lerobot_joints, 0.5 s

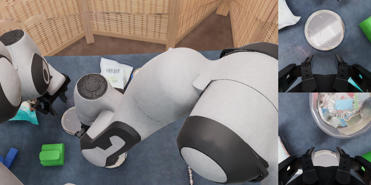R joints 46 23 5 -134 -6 167 136, 343 186 47, 10 13 -99, -82 57 0, 46. L joints 34 15 -23 -145 -2 151 92, 424 300 44, -11 -15 -98, -83 56 1, 46. Camera -51 50 1017, 47 -2 -88, -4 -100 0
{"right_j1.pos": 45.9, "right_j2.pos": 23.4, "right_j3.pos": 4.9, "right_j4.pos": -133.9, "right_j5.pos": -5.9, "right_j6.pos": 166.8, "right_j7.pos": 136.0, "right_grip.pos": 54, "left_j1.pos": 33.8, "left_j2.pos": 15.2, "left_j3.pos": -23.1, "left_j4.pos": -144.7, "left_j5.pos": -2.5, "left_j6.pos": 151.2, "left_j7.pos": 92.3, "left_grip.pos": 54}

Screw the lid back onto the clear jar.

{"right_j1.pos": 46.1, "right_j2.pos": 24.0, "right_j3.pos": 4.7, "right_j4.pos": -133.6, "right_j5.pos": -6.0, "right_j6.pos": 167.2, "right_j7.pos": 136.1, "right_grip.pos": 54, "left_j1.pos": 34.1, "left_j2.pos": 15.6, "left_j3.pos": -23.2, "left_j4.pos": -144.4, "left_j5.pos": -1.8, "left_j6.pos": 151.0, "left_j7.pos": 93.1, "left_grip.pos": 54}
